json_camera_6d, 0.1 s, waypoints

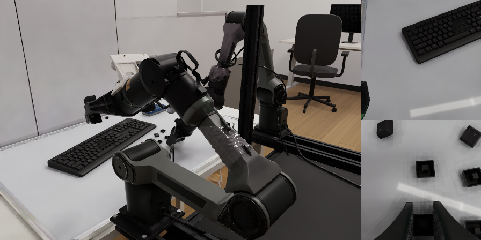R -33 73 1057, -60 61 52, 39 -35 85, 15. L -153 -17 670, -56 29 78, 76 -19 62, 100. Camera 480, 0 -93 -36
{"right": {"position": [-0.033, 0.073, 1.057], "rotation": [-0.704, -0.710, 0.028, 0.386, -0.350, 0.853], "gripper": 0.015}, "left": {"position": [-0.153, -0.017, 0.670], "rotation": [-0.326, -0.939, 0.111, 0.764, -0.193, 0.615], "gripper": 0.100}}

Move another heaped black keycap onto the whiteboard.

{"right": {"position": [-0.034, 0.073, 1.058], "rotation": [-0.702, -0.711, 0.034, 0.387, -0.341, 0.857], "gripper": 0.010}, "left": {"position": [-0.153, -0.018, 0.670], "rotation": [-0.326, -0.939, 0.110, 0.765, -0.194, 0.615], "gripper": 0.100}}
